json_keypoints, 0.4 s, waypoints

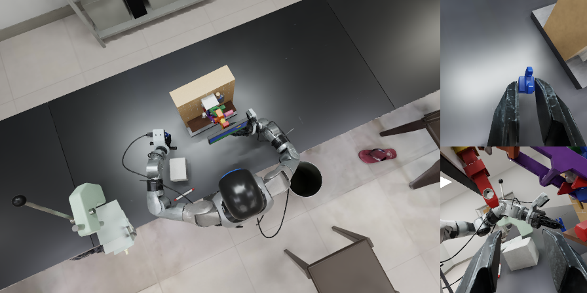R 278 -87 151, 16 90 40, 90 4 -43, 38. L 389 172 71, 65 -38 -65, -41 -91 12, 13. Camera 17 69 1189, 20 -8 -98, -41 -91 -1
{"right": {"points": [259.4, -195.8, 103.8, 251.9, -88.3, 163.9, 304.1, -86.2, 138.7]}, "left": {"points": [310.2, 217.3, 149.3, 382.0, 156.9, 72.7, 395.5, 187.1, 68.8]}}

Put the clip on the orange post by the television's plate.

{"right": {"points": [251.2, -151.9, 77.8, 233.3, -51.1, 145.2, 277.5, -41.6, 124.2]}, "left": {"points": [262.2, 180.7, 168.0, 312.9, 78.9, 128.5, 327.3, 90.8, 121.3]}}
